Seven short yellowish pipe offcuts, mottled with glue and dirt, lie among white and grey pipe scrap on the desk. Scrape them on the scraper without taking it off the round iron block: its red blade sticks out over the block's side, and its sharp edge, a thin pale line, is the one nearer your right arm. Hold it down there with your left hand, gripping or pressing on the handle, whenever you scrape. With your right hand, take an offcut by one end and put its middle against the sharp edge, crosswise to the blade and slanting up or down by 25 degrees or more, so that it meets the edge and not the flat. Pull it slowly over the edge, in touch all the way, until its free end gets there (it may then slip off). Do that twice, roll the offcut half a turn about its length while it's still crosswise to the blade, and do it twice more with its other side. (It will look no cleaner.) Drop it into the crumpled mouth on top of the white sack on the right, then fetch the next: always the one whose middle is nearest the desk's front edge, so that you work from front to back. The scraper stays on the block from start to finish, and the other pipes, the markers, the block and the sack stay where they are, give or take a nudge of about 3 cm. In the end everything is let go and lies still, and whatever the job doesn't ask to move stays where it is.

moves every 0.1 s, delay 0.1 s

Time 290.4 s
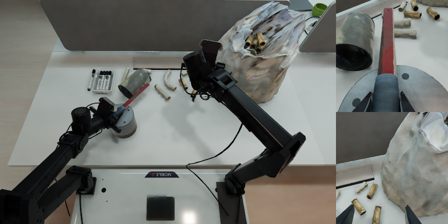C560 R540647388530543585595497468049 L452688363555542572579503438026

R489566504498507502500 L504511492494503499490
R491566508499507503500 L503511492494502500490
R495566513499506503505 L503511492495502500490
R497566515499506502505 L504511492494502499490
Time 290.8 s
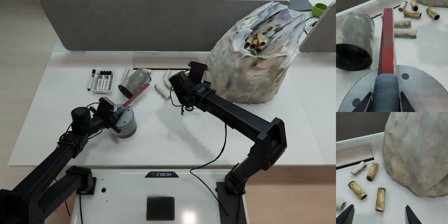C560 R535678391535548580592497462052 L452688363555542572579503438026

R500562518499505502500 L504511492494503499490
R501560518499504502500 L503511492494503499490
R502548517 L503511492494502500490
R502538514 L503511492495502500490
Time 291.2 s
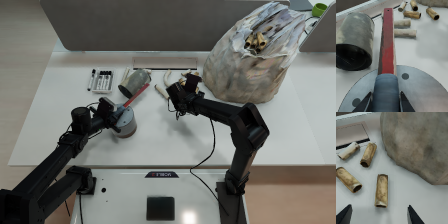C560 R535698397537551578591497458054 L452688363555543572579503438026

R502523510 L503511492495502500490
R503515506 L504511492495502500490
R503507502 L504511492494502500490
R503504500 L503511492494503499490
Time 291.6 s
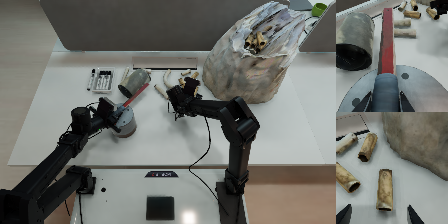C560 R535705400537550579591500458054 L452688363555543572579503439026

R503502499 L503511492494503499490
R503502498 L503511492494502499490
R503502498 L503511492495502500490
R503502498 L504511492495502500490
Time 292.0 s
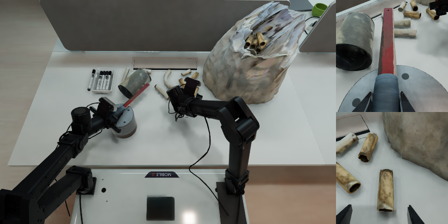C560 R535705400536550579591500458054 L452688363555542572579503438026

R503502498 L504511492494502500490
R503501499 L503511492494503499490
R502500499 L503511492494503499490
L503511492495502500490
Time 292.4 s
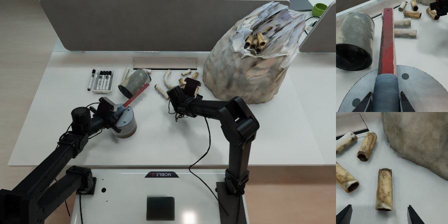C560 R535705400537550578591499458054 L452688363555542572579503438026

L503511492495502500490
L503511492495502500490
L504511492494502499490
L503511492494502500490
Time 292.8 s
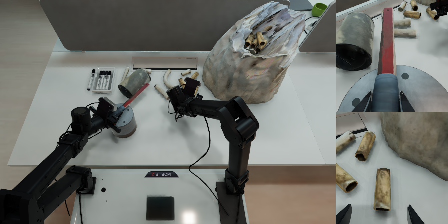C560 R535705399538550578590498457054 L452688363555542572579503438026

R501503502 L503511492494502500490
R501506504 L504511492494503499490
R503513508500498500500 L503511492495503499490
R504518512 L503511492495502500490
R503520514500497501490 L503511492495502500490
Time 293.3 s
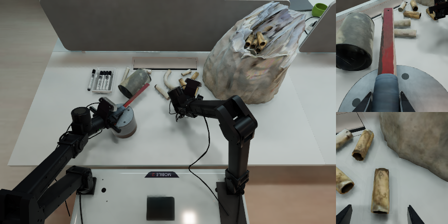C560 R537710402538550578591497458054 L452688363555542572579503438026

R501520514501497502490 L504511492494502500490
R500516512501498502492 L504511492494502499490
R500513510 L503511492494502499490
R499508507 L503510492495503499490
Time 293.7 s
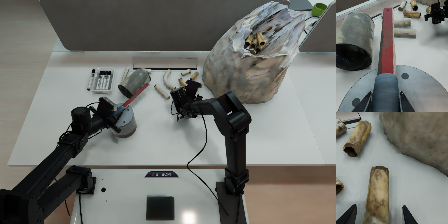C560 R539717405538550578591496459043 L452688363555543572579503438026

R498504506 L503511492494503499490
R497501505501498502460 L503511492494502500490
R497500504501498502460 L503511492495502500490
R497500502500499502473 L503511492495502500490
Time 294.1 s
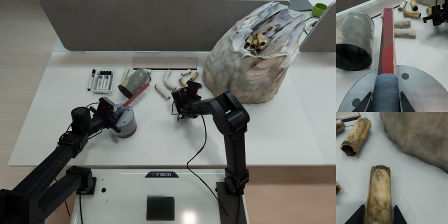C560 R539718407537550579591497459024 L452688363555542572579503438026

R498501501500499502477 L504511492494502499490
R498501501500499501477 L504511492494502500490
R498501501500499501477 L503511492494502500490
R498500501 L503511492495502499490
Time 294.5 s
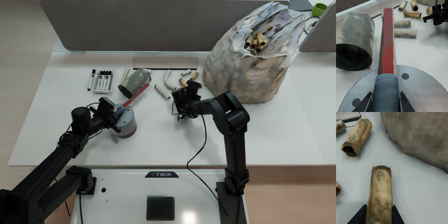C560 R539718407537550579591497459024 L452688363555543572579503438026

R498500501 L503511492494503499490
L504511492494503499490
L503511492494502500490
L503510492495502500490
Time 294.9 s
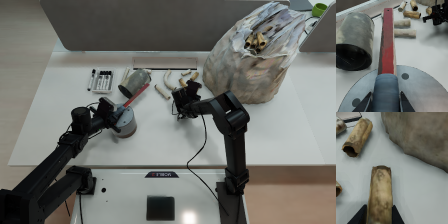C560 R539718407536550579591498459024 L452688363555543572579503438026

L503511492495502500490
L503511492495502499490
L503511492494502499490
L504511492494502500490
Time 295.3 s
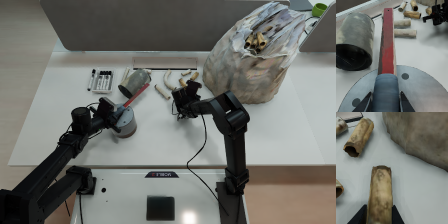C560 R538718407536550579592498460024 L452688363555542572579503438026

L504511492494503500490
L503511492494502500490
L503511492495503499490
L503511492495503499490
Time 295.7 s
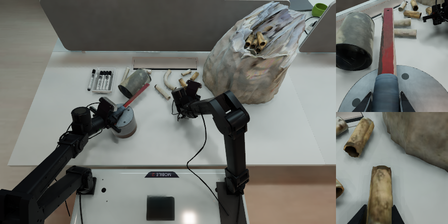C560 R538718407536550579592498460024 L452688363555542572579503438026

L503511492495502500490
L503511492494502500490
L503511492494502500490
R499496496 L503511492494502499490
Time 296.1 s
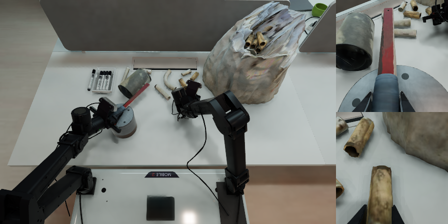C560 R538718407536550579592498460024 L452688363555543572579503438026

R497491493 L503511492494502499490
R490479485498497500490 L504511492495502499490
R484468480498495500490 L503511492495502500490
R470464476494487498490 L503511492494502500490
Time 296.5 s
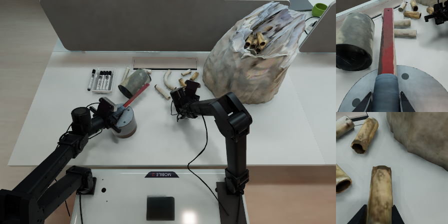C560 R533710401530553579594497466023 L452688363555542572579503438026

R461467474489480496490 L503511492494502499490
R452472474484470493490 L503511492494502499490
R448477475482463491490 L503511492494503499490
R446484474481458488490 L503511492494502499490
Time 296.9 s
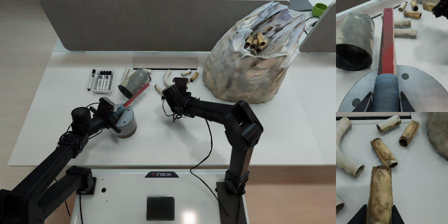C560 R516701393507565576599489500023 L452688363555542572579503438026

R445488473481455486490 L503511492494502500490
R445490473483454485490 L503511492495502500490
R446493474484453484490 L503511492494502500490
R453495477487458484490 L503511492494502500490
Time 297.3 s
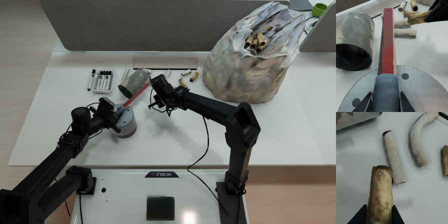C560 R491695383478582552575480563023 L452688363555543572579503438026

R459494481489463486490 L503511492494502499490
R469493488493473489490 L503511492495502499490
R477493494495482492490 L504511492495502499490
R487495499497491495490 L503511492494502500490
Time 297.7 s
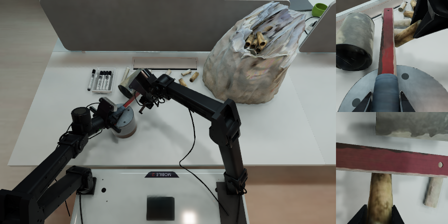C560 R479693380474589538550479584023 L452688363555542572579503438026

R493496501499496498490 L503510492494502500490
R499497500 L503511492494503499490
R500497500 L503511492494503499490
R500498500 L503511492495502499490
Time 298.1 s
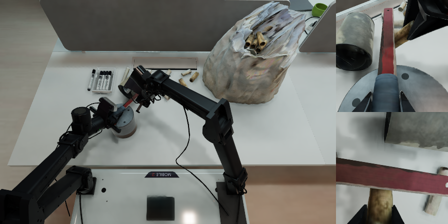C560 R477692380474590536547479586023 L452688363555542572579503438026

R500498500 L503511492495502500490
L503511492494502500490
L503511492494502500490
L503511492494502500490
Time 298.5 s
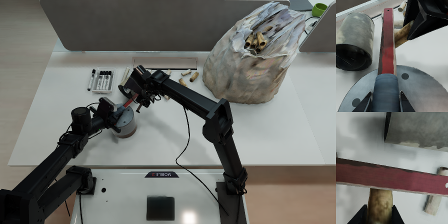C560 R477692380474590536547479586023 L452688363555542572579503438026

L503511492494502500490
L503511492494502499490
L503511492495502499490
L504511492495502499490
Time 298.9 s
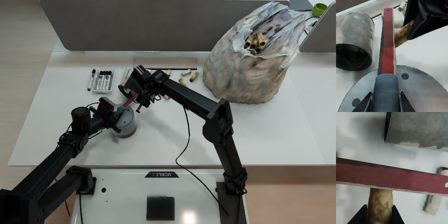C560 R477692380474590536547479586023 L452688363555542572579503438026

L503511492494502500490
L503510492494502500490
R499497501 L503511492494502499490
R498495502 L503511492494502499490
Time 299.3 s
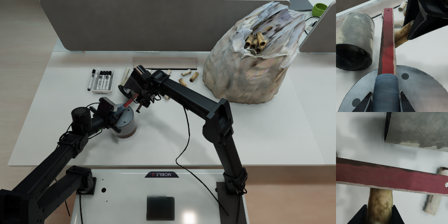C560 R477691380474590536547479586023 L452688363555543572579503438026

R496494503 L503511492494503499490
R496496503 L503511492494503499490
R497498502 L503511492495502500490
R497498502 L503511492495502500490
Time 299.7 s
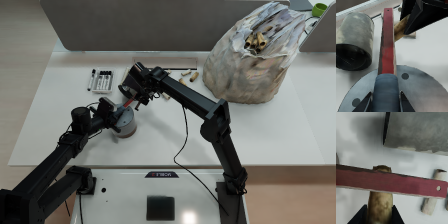C560 R476689381475590535546479586023 L452688363555543572579503438026

R499497501 L503511492495502500490
R500495500 L504511492494502499490
R502493498 L503511492494502499490
R505491496 L503511492495502500490
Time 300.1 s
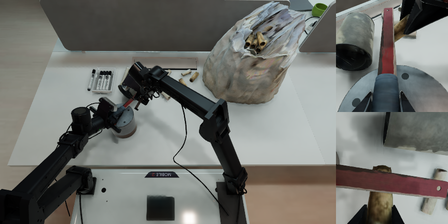C560 R476689381475590535546479586023 L452688363555542572579503438026

R506489495 L504511492495503500490
R506489495 L503511492494502499490
R506489496 L503511492494502499490
R506488496 L503511492494502499490
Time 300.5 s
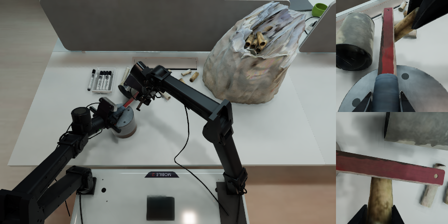C560 R479686378475590535546480586023 L452688363555542572579503438026

R506488496 L503511492494502500490
R506488496 L503511492494502500490
R506489496 L503511492494503499490
R506489496 L504511492495503499490
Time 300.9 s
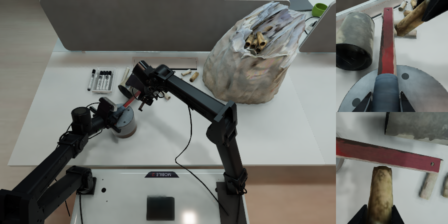C560 R481682376475590535546479586023 L452688363555543572579503438026

R508498495 L504510492495502499490
R509507494 L503510492495502500490
R508512495 L503511492495502500490
R506512497 L503511492494502499490
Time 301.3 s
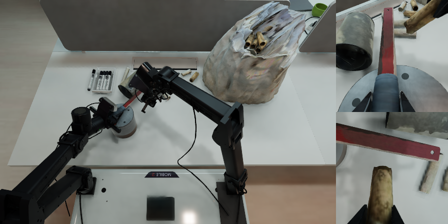C560 R485684374475590535546480586023 L452688363555543572579503438026

R497512504 L503510492495502499490
R489512510 L504511492495503499490
R483515515 L503511492494503499490
R480518517 L503510492494502499490
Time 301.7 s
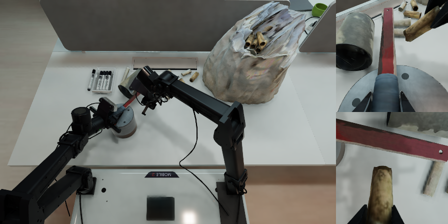C560 R482689376474590535546479586023 L452688363555542572579503438026

R482509516 L503511492495502500490
R485500513 L503511492495502500490
R491494508 L503510492495502500490
R495494505 L503510492494502499490
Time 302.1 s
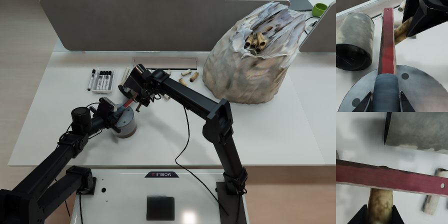C560 R476689381473589537546479586023 L452688363555543572579503438026

R498497502 L503511492494502499490
R498498502 L503511492494502499490
R499496502 L503511492494502499490
R500495501 L503511492495502499490
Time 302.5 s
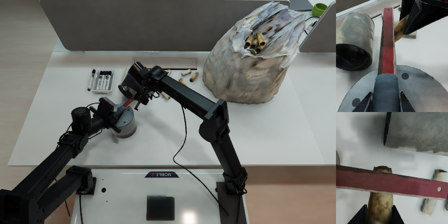C560 R476689381475590535546479586023 L452688363555543572579503438026

R502493499 L503511492495502500490
R504491497 L503510492494502500490
R506489496 L503511492494502499490
R506488496 L503511492494503499490
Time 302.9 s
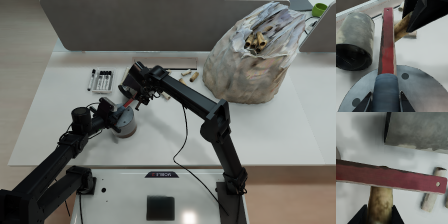C560 R478687379475590535546479586023 L452688363555543572579503438026

R506488496 L504510492495503499490
R506488496 L503511492495502500490
R506488496 L503511492495502500490
R506488497 L503510492495502499490
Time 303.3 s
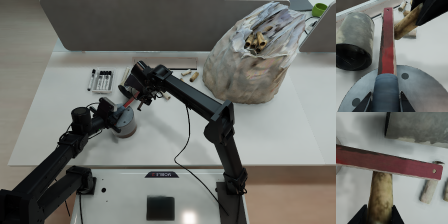C560 R480685377475591535546480586023 L452688363555543572579503438026

R506488497 L503511492494502499490
R506488497 L504511492494502499490
R507496495 L503511492494502500490
R509505494 L503511492494503499490
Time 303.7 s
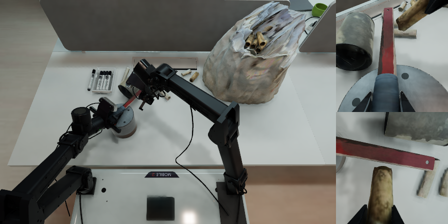C560 R483682375474590535546479586023 L452688363555543572579503438026

R509512494498503502490 L503511492495503499490
R509515495496505504490 L503511492495502500490
R504511498489511510490 L503510492495502500490
R500506501484517515490 L503511492494502500490
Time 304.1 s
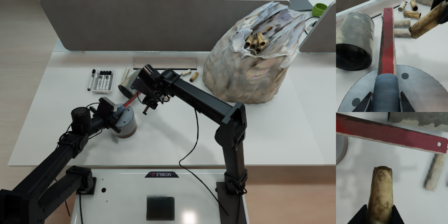C560 R486686373473591531551487585023 L452688363555543572579503438026

R496504503476524521490 L504511492494502499490
R493505503469528524490 L503511492494502499490
R493505502465531526490 L503510492495502499490
R493504501463533526490 L504511492495502499490
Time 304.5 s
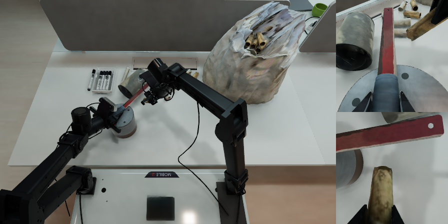C560 R485687374455588511574530559023 L452688363555543572579503438026

R491503501462534527490 L504510492494502499490
R490503502462534527490 L503510492494502499490
R490500503463534526490 L503511492494503499490
R490495505464535527490 L503511492494503499490
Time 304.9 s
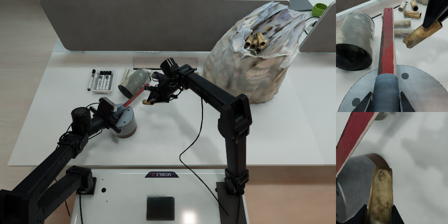C560 R482690374431573498573569499023 L452688363555542572579503438026

R490494506464536526490 L503511492494502500490
R491494507464536526490 L503511492495502500490
R491493508464537525490 L504511492495502500490
R492492509465538525490 L504511492495502500490
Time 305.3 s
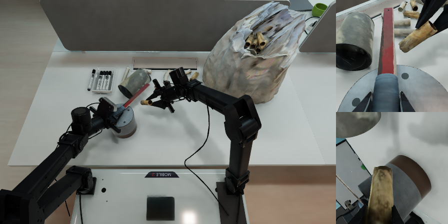C560 R480691375414551507536570439023 L452688363555542572579503438026

R493492509465539523490 L503511492494502499490
R493493509465540522490 L503510492494503499490
R494492510470537520490 L503511492494503499490
R496493511474533518490 L503511492494502500490
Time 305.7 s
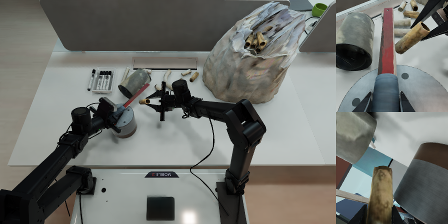C560 R477691377413539532484539409023 L452688363555543572579503438026

R498493510481525513490 L503511492495502500490
R499494508486519510490 L503511492495502500490
R500496506492511506490 L504510492495502500490
R501497504497505503490 L503511492494502500490
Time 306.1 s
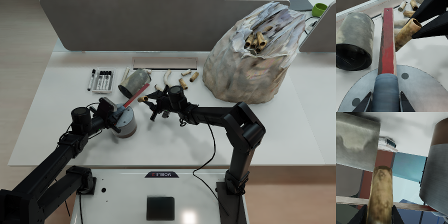C560 R476690379419537545458517411023 L452688363555543572579503438026

R501497502 L503511492494502499490
R501498502 L504511492494503499490
R501498502 L503511492494503499490
R501498502 L503510492495502499490
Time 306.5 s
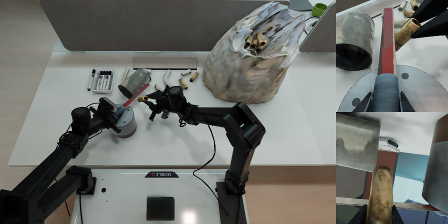C560 R476690379419537545458517411023 L452688363555543572579503438026

R501498502 L503511492495502500490
R500498501 L503511492494502500490
L504511492494502499490
L503511492494502499490
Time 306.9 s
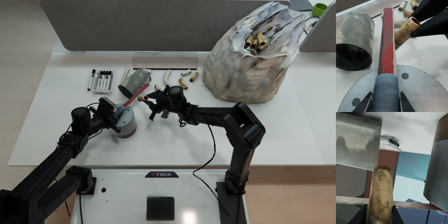C560 R476689380419536546457517411023 L452688363555543572579503438026

L503510492495502499490
L504510492495503499490
L504511492494502500490
L503511492494502500490
L503511492494502499490
L503511492494503499490
L503511492495503499490
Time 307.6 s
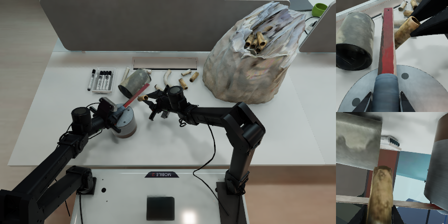C560 R476689380419536546457517411023 L452688363555543572579503438026

L503511492495502500490
L503510492495502500490
L503511492494502500490
L503511492494502499490
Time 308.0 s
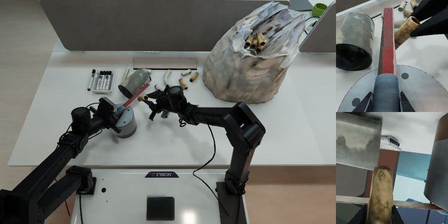C560 R476689380419536546457517411023 L452688363555543572579503438026

L503511492494502499490
R499498501 L504510492494502499490
R497497503 L504510492495502499490
R495495504 L503511492494502499490
R494494505 L503511492494503499490
R495499503 L503511492494503499490
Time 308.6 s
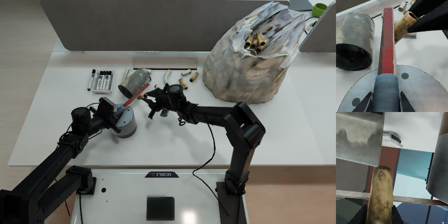C560 R475687381419536546457517411023 L452688363555543572579503438026

R496498503 L503511492495502500490
R498496502 L503510492495502500490
R499494500 L504511492495503500490
R501491499 L504511492495503500490
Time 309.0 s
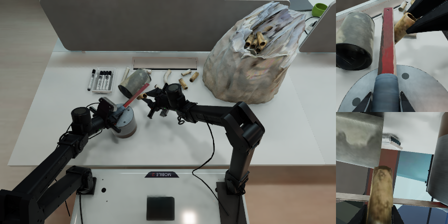C560 R475688381419537546457517411023 L452688363555543572579503439026

R503488497 L504510492495503500490
R504486497 L503510492495503500490
R504485497 L504511492495503500490
R504485496 L504511492495503500490
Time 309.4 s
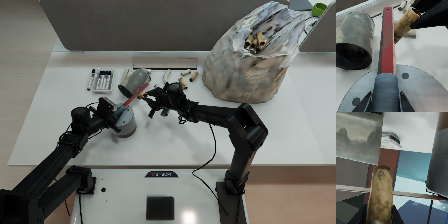C560 R476685380420538546457516411023 L452688363555543572579503439026

R504485496 L503510492495502500490
R504485497 L504510492495503500490
R504485497 L504511492495503499490
R504485496 L504511492495503499490
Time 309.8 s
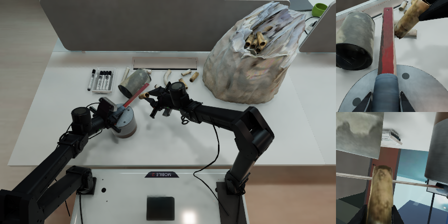C560 R479680378420538547456516412023 L452688363554543572579503439026

R504485496 L504510492495503499490
R506492495 L504510492495503500490
R509505493 L504511492495503500490
R510513492 L504511492495503500490
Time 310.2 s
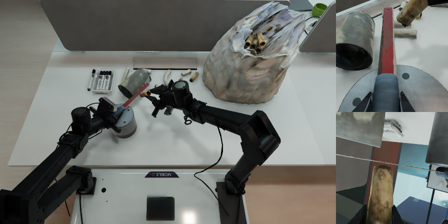C560 R481678376419536547456517412023 L452688363554543572579503439026

R509512492 L504510492495503500490
R500512499 L504510492495503500490
R492514505 L504511492495503500490
R486519510 L504511492495503500490
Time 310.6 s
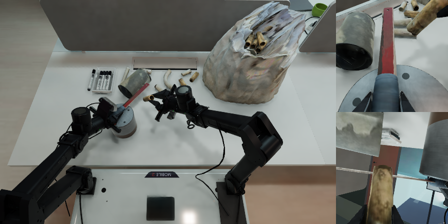C560 R482683376419536547456517412023 L452688363554543572579503439026

R482521513 L504510492495503500490
R482511514 L504510492495503500490
R485501512 L504511492495503499490
R489493510 L504511492495503499490
